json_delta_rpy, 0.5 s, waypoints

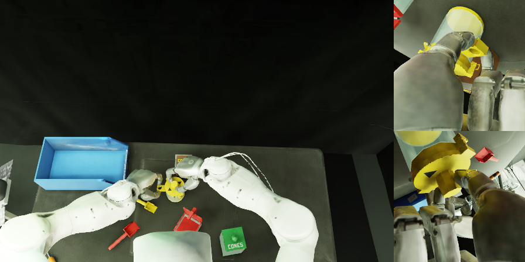R 475 38 107, -27 42 -87, -84 -55 0, 22, tips -50 -80 194, -48 -110 194, -28 -80 96, -7 -84 89, 10 -90 78. L 474 101 68, 1 -37 -93, 100 3 0, 19, tips -42 80 193, -41 108 193, -26 77 97, -6 78 93, 13 85 83. Camera 68 -38 1311, 47 0 -88, 1 -100 1

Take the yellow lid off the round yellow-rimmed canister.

{"right": {"position": {"x": 0.0, "y": 0.0, "z": 24.0}, "rotation": {"roll": 0.0, "pitch": 0.0, "yaw": 2.0}, "grip": 0.09, "thumb": {"thumb_x": 0.0, "thumb_y": 0.1, "thumb_z": 0.1}, "index": {"index_x": 0.1, "index_y": 0.1, "index_z": -0.1}}, "left": {"position": {"x": 0.4, "y": -0.3, "z": -0.3}, "rotation": {"roll": 0.0, "pitch": -0.3, "yaw": 0.3}, "grip": 0.06, "thumb": {"thumb_x": 0.0, "thumb_y": -0.1, "thumb_z": 0.0}, "index": {"index_x": 0.1, "index_y": -0.1, "index_z": -0.1}}}
